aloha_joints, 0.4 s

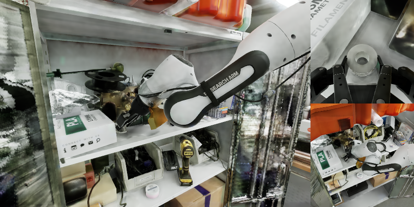R joints -22 34 46 -104 -44 170 15, 736 302 359, 58 40 -71, 55 -83 -1, 51. Camera 172 452 572, 87 -45 -21, -46 -89 0
[-0.390, 0.596, 0.799, -1.811, -0.774, 2.966, 0.268, 0.57]

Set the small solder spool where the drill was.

[-0.373, 0.637, 0.783, -1.784, -0.779, 2.956, 0.234, 0.13]
